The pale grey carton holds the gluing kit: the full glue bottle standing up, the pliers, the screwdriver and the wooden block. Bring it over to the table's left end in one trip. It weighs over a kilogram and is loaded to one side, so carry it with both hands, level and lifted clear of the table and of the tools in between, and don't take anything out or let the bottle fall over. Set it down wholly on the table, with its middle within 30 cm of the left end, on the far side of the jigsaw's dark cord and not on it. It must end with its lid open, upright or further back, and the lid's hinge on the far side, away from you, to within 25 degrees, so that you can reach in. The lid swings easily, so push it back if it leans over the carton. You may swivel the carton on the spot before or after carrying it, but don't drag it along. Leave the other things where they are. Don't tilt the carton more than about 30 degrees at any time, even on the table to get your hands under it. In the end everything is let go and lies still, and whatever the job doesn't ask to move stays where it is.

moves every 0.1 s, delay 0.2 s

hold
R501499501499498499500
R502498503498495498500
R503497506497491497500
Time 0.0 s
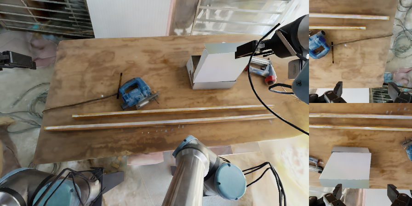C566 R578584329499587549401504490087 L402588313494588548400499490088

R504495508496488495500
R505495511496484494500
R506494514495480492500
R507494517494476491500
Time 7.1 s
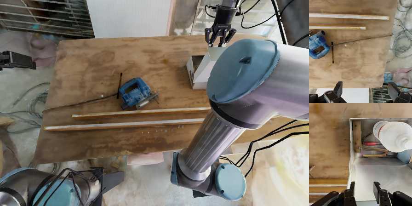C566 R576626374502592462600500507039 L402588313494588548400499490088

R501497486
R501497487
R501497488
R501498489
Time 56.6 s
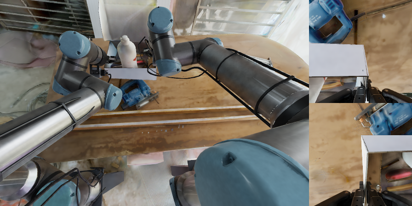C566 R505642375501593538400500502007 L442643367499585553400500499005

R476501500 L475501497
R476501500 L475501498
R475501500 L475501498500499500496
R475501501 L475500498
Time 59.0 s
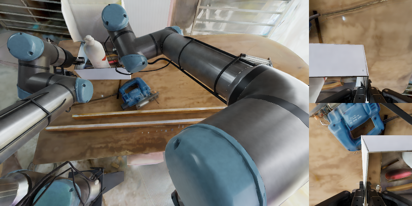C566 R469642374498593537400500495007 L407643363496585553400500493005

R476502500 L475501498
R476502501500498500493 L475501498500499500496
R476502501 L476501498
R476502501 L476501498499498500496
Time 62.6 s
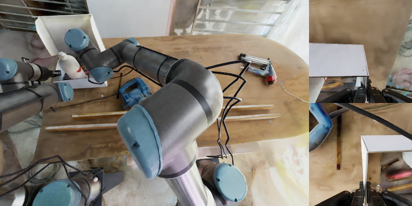C566 R431664375496593537401500490007 L369665359493585553401500486005

R497513499 L497512499
R498512499 L498512499
R499511499 L499511499
R500511499 L499510499
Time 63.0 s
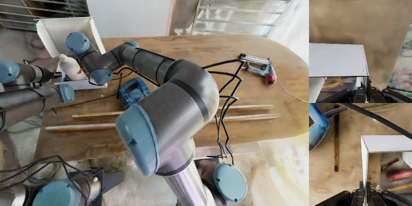C566 R430667375496593537401500489007 L369668359493585553401500486005

R500510499 L499510499
R500510499 L499509499
R500509500 L499509499
R500508500 L500508499
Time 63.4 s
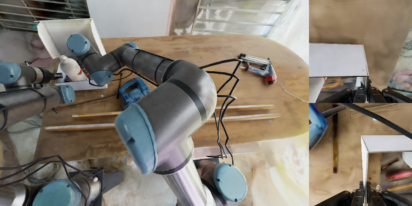C566 R430669375496593537401500489007 L368670359493585553401500486005

R500508500 L500508499
R501507500 L500507499
R501507499 L500507499
R501507499 L500507499
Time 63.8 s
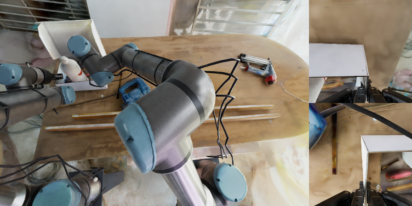C566 R430671375496593537401500489007 L368671359493585553401500486005

R501507499 L500507499
R501507499 L500507499
R501507499 L500507499
R501507500 L500506500
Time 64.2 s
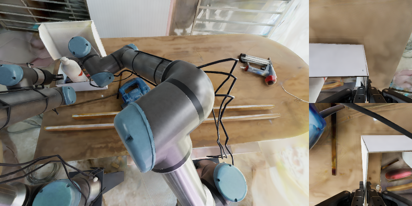C566 R430672375496593537401500489007 L368673359493585553401500486005

R500507500 L500506500
R500507500 L500506500
R501507500 L500506499
R501505499 L500505499
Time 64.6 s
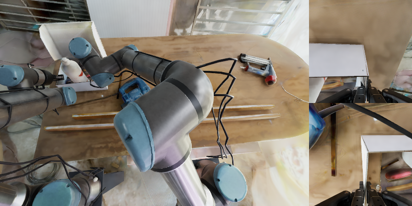C566 R430673375496593537401500489007 L368674359493585553401500486005

R501504499 L500504499
R501504499 L500504499
R501503499 L500503499
R501503499 L500503499
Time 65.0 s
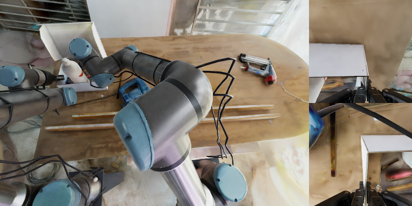C566 R430673375496593537401500489007 L368674359493585553401500486005

R501502500 L500502500
R500502500
hold
hold
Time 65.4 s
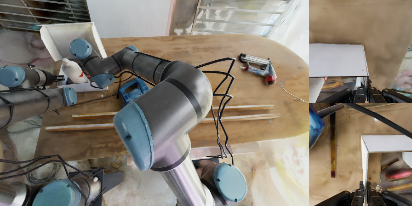C566 R430674374496593537401500489007 L368675359493585553401500486005

hold
hold
R500500500500500500537 L500499500500500500540
R500500500500500500537 L500499500500500500540
R501500500500500500537 L500499500500500500540
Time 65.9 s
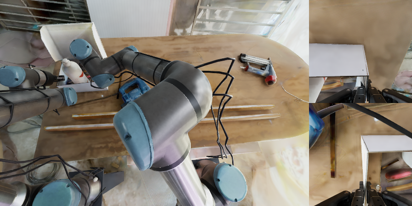C566 R430674374496593537401500489007 L368675359493585552401500486005

R501500500500500500537 L500499500500500500540
R501500500500500500527 L500499500500500500534
R501500500500500500511 L500499500500500500519
hold
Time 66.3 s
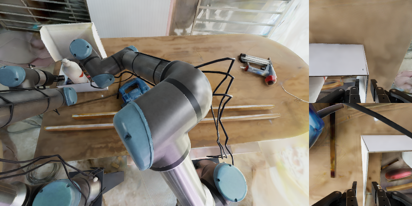C566 R430674374496593537401500489038 L368675359493585552401500486033

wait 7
R500494498 L500495497
R501489496 L500490494
R501484493 L500486490
R502481491 L500483487
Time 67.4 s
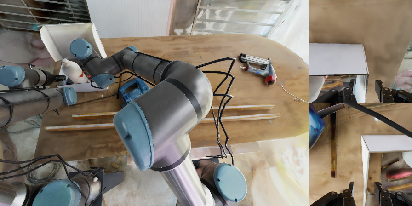C566 R430674374496593537401500489043 L368674359493585552401500486044

R502484492 L500485489
R502483492 L499484488
R503482492 L499484488
R503481491 L498482487
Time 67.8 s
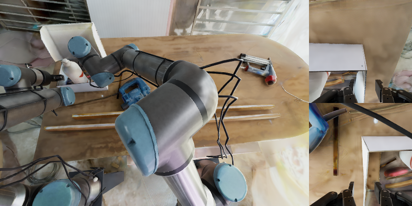C566 R430670373496593537401500489043 L368671357493585552401500486044

R504479491 L498481486
R504481491 L498483487
R505481492 L497483487
R507481492 L495483487
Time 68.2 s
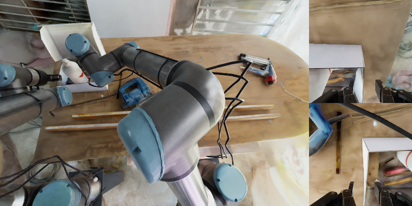C566 R431665371496593537401500489043 L368666354493585552401500486044

R508481492 L494482487
R510480492 L493482486
R510480492 L492481486
R509484494 L494486489
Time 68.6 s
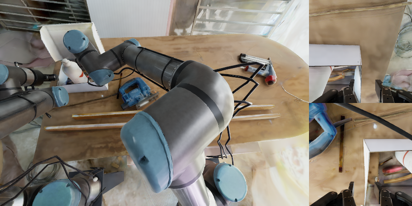C566 R433660369496593537401500489043 L367662351493585552401500486044

R506489496 L496490492
R504494497 L497495495
R502498498 L499498497
L499499498
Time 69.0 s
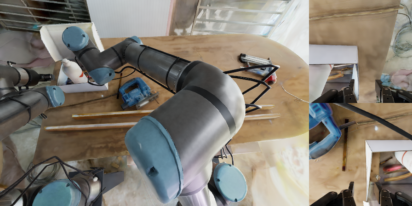C566 R435656368496593537401500489043 L365658348493585552401500486044

hold
hold
hold
hold
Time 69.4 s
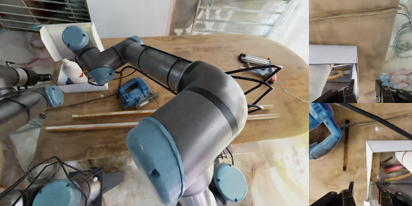C566 R435656368496593537401500489043 L365658348493585552401500486044

hold
hold
hold
hold
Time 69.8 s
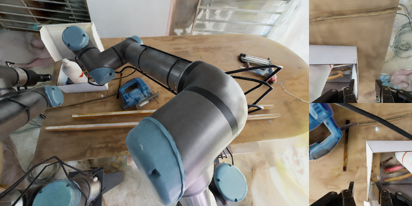C566 R435656367496593537401500489043 L365658348493585552401500486044

hold
hold
hold
hold
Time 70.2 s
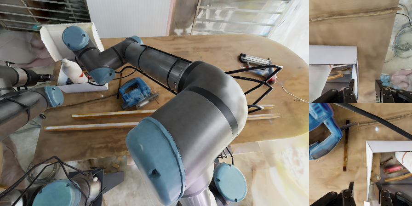C566 R435656367496593537401500489043 L365658348493585552401500486044

hold
hold
hold
hold
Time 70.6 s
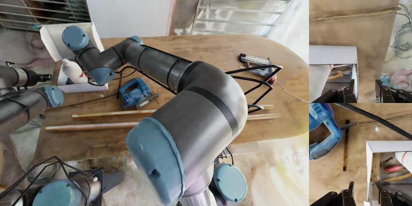C566 R435656367496593537401500489043 L365658348493585552401500486044

done
